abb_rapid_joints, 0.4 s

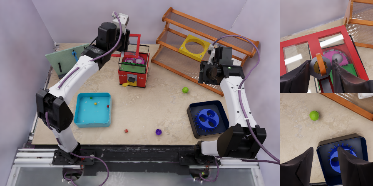R joints -4 79 76 -52 -1 1, 329 -325 218, 57 -3 -82, -8 -100 -2, 44. L joints -28 103 99 -17 -6 -1, 487 67 316, 87 -35 -36, -38 -93 0, 37. Camera -155 3 963, 48 -2 -88, 0 -100 2
T_ROB_R: MoveAbsJ [-4.2,78.5,75.6,-51.7,-0.6,1.0], vmax, fine, tool0;
T_ROB_R: g_MoveTo 43.9;
T_ROB_L: MoveAbsJ [-28.0,102.6,99.3,-17.3,-5.7,-1.4], vmax, fine, tool0;
T_ROB_L: g_MoveTo 36.7;

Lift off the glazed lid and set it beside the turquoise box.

T_ROB_R: g_MoveTo 45.0;
T_ROB_L: MoveAbsJ [-17.0,81.8,72.9,-8.8,-4.2,-0.9], vmax, fine, tool0;
T_ROB_L: g_MoveTo 0.1;
